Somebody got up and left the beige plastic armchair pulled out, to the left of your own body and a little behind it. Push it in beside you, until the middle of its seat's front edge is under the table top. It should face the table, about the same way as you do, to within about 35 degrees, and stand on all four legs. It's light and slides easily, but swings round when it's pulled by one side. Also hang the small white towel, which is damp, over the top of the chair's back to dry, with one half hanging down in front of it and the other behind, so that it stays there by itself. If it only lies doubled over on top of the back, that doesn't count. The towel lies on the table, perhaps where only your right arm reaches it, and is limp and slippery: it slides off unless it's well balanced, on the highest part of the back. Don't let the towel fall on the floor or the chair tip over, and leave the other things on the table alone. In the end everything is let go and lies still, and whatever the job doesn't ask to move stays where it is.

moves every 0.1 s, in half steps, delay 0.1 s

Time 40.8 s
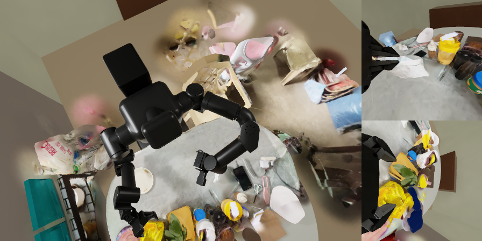C575 R461791164560559446433501426107e414788265 L564795249564575483430565529009e582707294

L570436573495474485491
L566448580497474489491
L562458587498474492491e513440571
L558466592499476494491e513448578
L555472595498476496491
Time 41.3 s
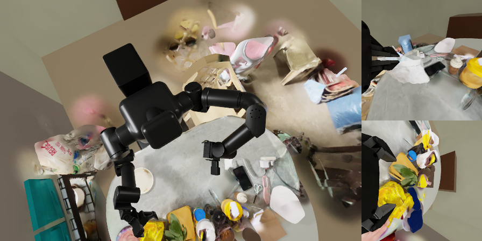C575 R461791164560559446433501426107e414788265 L582783273573569500432572510009e585688312

L551476597497474498491
L550478599498474499491e506472597
L547478585498478496491e497470585
L542478573498482496491
L532484562498484499491
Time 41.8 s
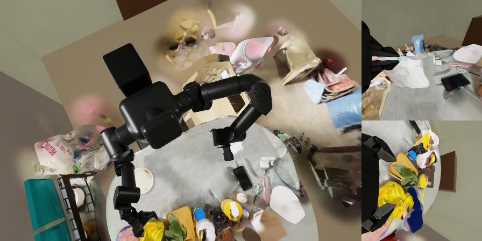C575 R461791164560559446433501426107e414788265 L594779297572567515432574497009e587681332

L527486552497486498491e483468543
L520490536497490498491e476456513
L519484526500494496491
L511490513
L503496502e494488499
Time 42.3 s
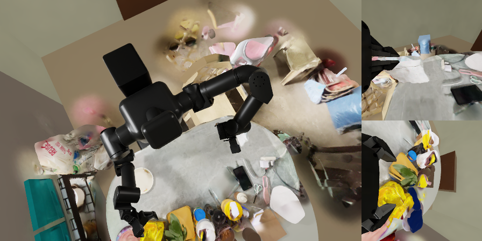C575 R461791164560559446433501426107e414788265 L598777306572567521434574490009e584676340

Le494490494
hold
hold
hold
hold
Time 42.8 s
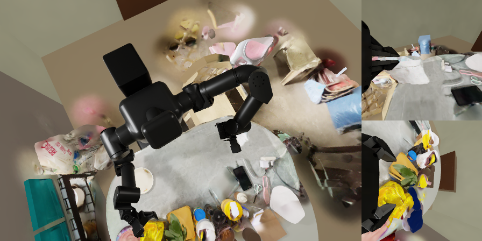C575 R461791164560559446433501426107e414788265 L598777306572567521434574490009e583675340

hold
hold
hold
hold
hold
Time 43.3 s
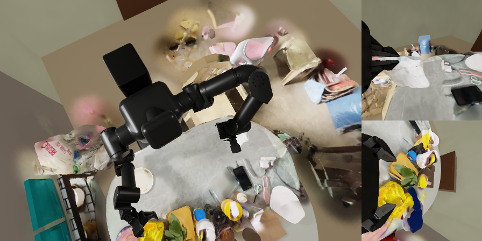C575 R461791164560559446433501426107e414788265 L598777306572567521434574490009e583675340

hold
hold
hold
hold
hold
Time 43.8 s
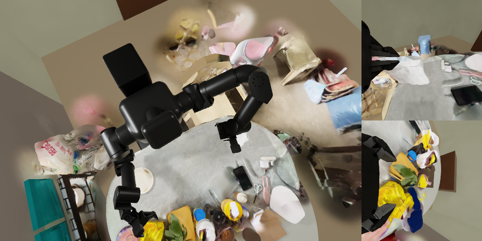C575 R461791164560559446433501426107e414788265 L598777306572567521434574490009e583675340

hold
hold
hold
hold
hold
